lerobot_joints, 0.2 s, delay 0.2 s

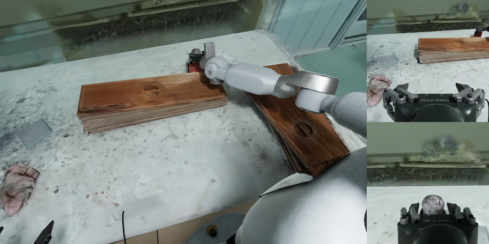R joints -15 68 -31 49 69 -6 35, 833 -302 124, 88 -25 -41, -27 -96 0, 62. L joints 142 -52 -112 -122 -53 35 51, 304 451 336, 75 -33 -58, -40 -92 1, 102. Camera 88 196 809, 49 -27 -83, -50 -87 -1
{"right_j1.pos": -15.0, "right_j2.pos": 67.9, "right_j3.pos": -31.0, "right_j4.pos": 48.7, "right_j5.pos": 68.8, "right_j6.pos": -5.9, "right_j7.pos": 34.9, "right_grip.pos": 61, "left_j1.pos": 141.9, "left_j2.pos": -51.8, "left_j3.pos": -112.1, "left_j4.pos": -122.0, "left_j5.pos": -53.0, "left_j6.pos": 34.5, "left_j7.pos": 51.4, "left_grip.pos": 100}

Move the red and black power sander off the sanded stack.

{"right_j1.pos": -12.5, "right_j2.pos": 74.9, "right_j3.pos": -28.5, "right_j4.pos": 38.8, "right_j5.pos": 69.5, "right_j6.pos": -2.7, "right_j7.pos": 44.8, "right_grip.pos": 22, "left_j1.pos": 141.9, "left_j2.pos": -51.8, "left_j3.pos": -112.1, "left_j4.pos": -122.0, "left_j5.pos": -53.0, "left_j6.pos": 34.5, "left_j7.pos": 51.4, "left_grip.pos": 100}
